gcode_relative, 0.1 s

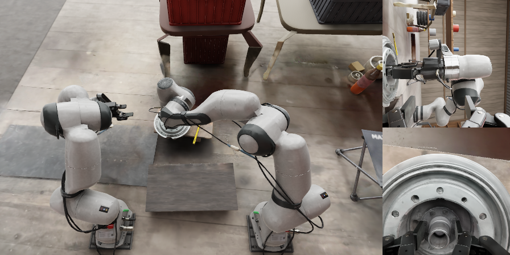R 483 112 118, 0 0 -100, 0 -100 0, 50. L 473 322 260, 0 -98 20, 0 20 98, 75. Camera -108 -17 1210, 46 2 -89, 2 -100 -1

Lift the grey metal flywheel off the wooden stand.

T1 G91 G1 X0.5 Y-0.4 Z0.2 A0.0 B0.3 C0.1 S10.3
T2 G91 G1 X0.0 Y0.0 Z0.0 A0.0 B0.0 C0.0 S74.5
